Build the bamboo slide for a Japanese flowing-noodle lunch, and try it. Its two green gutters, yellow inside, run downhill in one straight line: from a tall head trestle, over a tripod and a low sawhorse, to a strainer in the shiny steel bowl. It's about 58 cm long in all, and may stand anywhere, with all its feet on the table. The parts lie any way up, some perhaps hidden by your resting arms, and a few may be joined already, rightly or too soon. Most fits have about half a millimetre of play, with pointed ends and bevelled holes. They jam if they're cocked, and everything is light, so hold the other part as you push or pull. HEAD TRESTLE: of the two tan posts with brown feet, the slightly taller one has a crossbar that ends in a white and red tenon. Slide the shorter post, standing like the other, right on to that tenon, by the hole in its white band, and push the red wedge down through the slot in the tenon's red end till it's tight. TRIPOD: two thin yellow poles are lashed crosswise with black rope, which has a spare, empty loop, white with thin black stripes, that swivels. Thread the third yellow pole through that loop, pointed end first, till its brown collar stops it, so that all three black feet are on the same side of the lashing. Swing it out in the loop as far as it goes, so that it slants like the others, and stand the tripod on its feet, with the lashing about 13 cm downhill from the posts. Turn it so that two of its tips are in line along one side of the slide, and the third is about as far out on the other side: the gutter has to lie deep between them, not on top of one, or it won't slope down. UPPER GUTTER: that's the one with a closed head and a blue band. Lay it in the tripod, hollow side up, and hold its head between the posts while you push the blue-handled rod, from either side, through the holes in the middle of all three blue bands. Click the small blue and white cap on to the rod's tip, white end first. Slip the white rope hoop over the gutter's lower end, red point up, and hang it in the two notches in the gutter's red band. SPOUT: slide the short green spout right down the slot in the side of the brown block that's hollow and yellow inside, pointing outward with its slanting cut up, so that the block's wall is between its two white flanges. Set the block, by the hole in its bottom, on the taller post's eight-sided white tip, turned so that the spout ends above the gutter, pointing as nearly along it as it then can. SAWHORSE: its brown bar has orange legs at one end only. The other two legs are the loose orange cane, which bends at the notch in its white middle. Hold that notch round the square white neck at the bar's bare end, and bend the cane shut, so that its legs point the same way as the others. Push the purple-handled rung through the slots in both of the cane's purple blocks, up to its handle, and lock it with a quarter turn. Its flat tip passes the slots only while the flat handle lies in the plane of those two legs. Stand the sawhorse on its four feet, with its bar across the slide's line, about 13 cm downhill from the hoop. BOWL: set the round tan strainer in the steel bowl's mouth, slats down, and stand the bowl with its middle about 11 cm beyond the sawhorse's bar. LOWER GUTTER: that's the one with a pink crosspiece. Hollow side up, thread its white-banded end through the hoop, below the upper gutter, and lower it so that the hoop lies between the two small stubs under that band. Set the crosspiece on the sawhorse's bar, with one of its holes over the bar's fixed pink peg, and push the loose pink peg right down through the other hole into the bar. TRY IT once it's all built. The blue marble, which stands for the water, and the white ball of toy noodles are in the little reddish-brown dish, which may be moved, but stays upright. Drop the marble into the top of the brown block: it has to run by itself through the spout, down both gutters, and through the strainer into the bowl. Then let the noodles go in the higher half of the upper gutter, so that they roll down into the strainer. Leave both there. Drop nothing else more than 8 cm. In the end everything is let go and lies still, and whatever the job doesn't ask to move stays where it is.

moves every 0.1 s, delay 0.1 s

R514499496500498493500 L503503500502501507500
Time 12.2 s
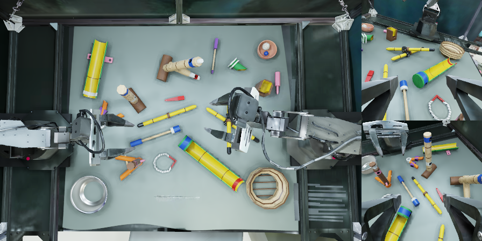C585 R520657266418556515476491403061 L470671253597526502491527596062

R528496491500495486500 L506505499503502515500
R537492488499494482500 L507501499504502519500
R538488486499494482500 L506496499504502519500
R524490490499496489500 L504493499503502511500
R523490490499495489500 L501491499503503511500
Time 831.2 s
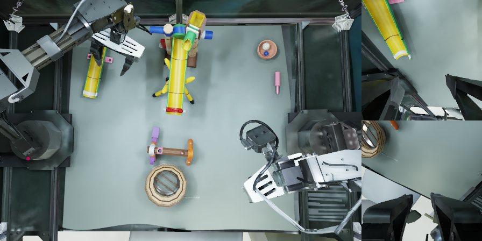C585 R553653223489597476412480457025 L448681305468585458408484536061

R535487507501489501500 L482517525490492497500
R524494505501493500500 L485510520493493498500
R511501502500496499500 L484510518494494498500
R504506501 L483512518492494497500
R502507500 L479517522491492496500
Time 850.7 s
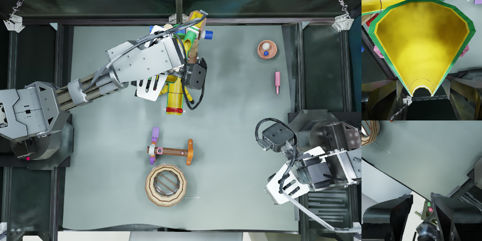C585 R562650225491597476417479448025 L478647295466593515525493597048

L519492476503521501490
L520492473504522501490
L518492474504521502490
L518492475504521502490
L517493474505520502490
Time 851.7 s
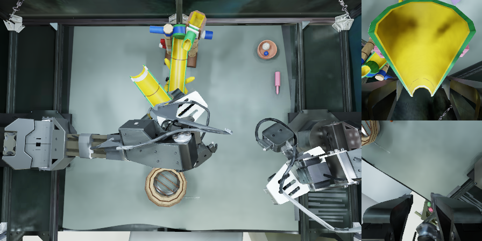C585 R562650225491597476417479448025 L492641270480587545580489559048

L513494468506520503490
L513495467506520503490
L512496466506520503490
L512497465507521503490
L512498464507521503490
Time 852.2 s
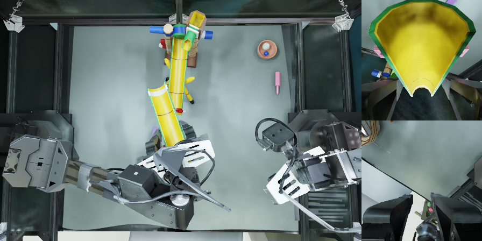C585 R562650225491597476417479448025 L498639255492582556595490529048

L511502464508520504490
L510510465508519504490
L510516465509519504490
L507513476506513503490
L504517483505510502490
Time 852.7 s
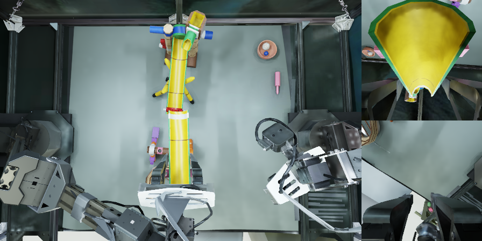C585 R562650225491597476417479448025 L503644237506576565600494498048

L503525486505508502490
L503525488504508501490
L498527490502506501490
L495530494500503500490
L494534498
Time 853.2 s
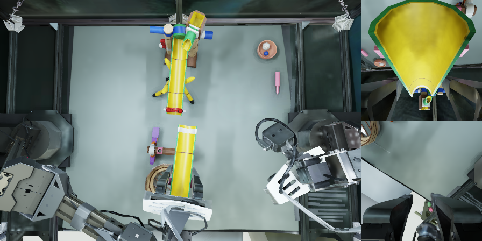C585 R562650225491597476417479448025 L503657233509573567599498489048

L491534501499500500490
L487534502498500500490
L485532504498499500490
L489522503
L489518504499499500490
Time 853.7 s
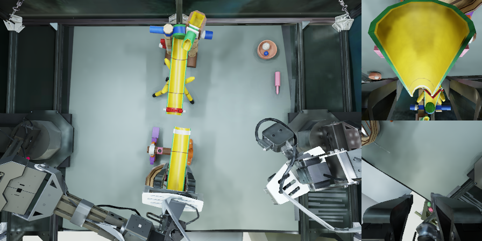C585 R562650225491597476417479448025 L500673233508574566599499489048

L488515505498498500490
L488514505
L489512506
L491509506499498500490
L493505505
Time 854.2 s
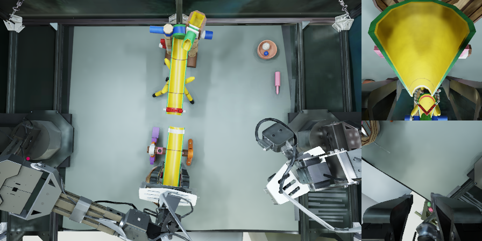C585 R562650225491597476417479448025 L496681234506576565600500491048

L494502508
L495501510
L496500511
L497499513
L497499513
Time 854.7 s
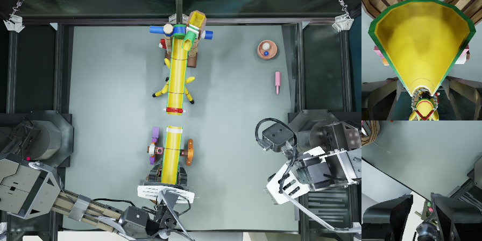C585 R562650225491597476417479448025 L495683235506576565600500490048

L497498512
L497496509
L498495507
L498495507
L498495507
L498496507
L498495506
L498495506
L498496506
L498495507
L498496506
L498496506
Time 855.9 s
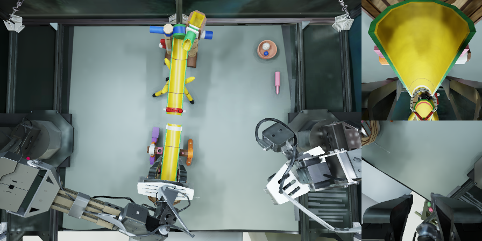C585 R562650225491597476417479448025 L495684236506576565600500491048

L498497506
L499498503
L499498502
L499498502
L499498502
L499499502
L499499502
L499498502
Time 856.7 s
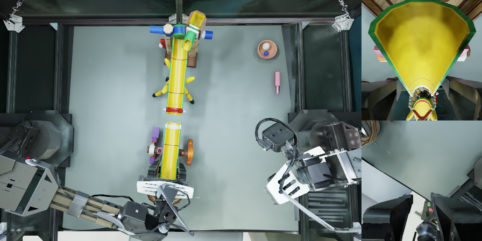C585 R562650225491597476417479448025 L495683237506576565600500491048

L499498502
L500498501
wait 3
L500500503
L500500506
L501500509
